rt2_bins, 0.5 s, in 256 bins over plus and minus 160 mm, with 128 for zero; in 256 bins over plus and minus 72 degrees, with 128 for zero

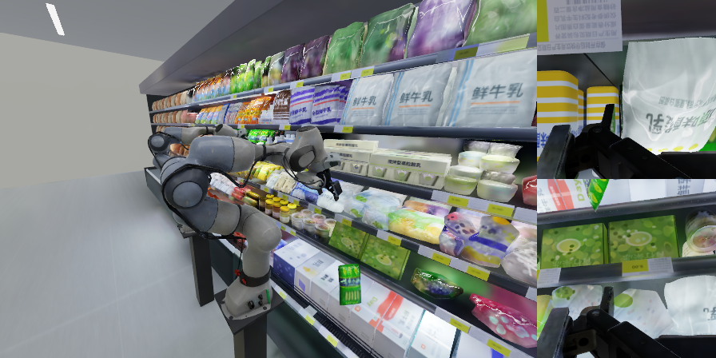R 351 -428 671, 47 -2 -88, 3 100 -1, 88. L 470 372 801, 88 3 -47, -3 100 1, 88. Camera -353 -946 993, 56 78 -27, 81 -58 0

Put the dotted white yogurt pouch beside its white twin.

0 128 128 128 128 128 128 0 128 128 128 128 128 128 1
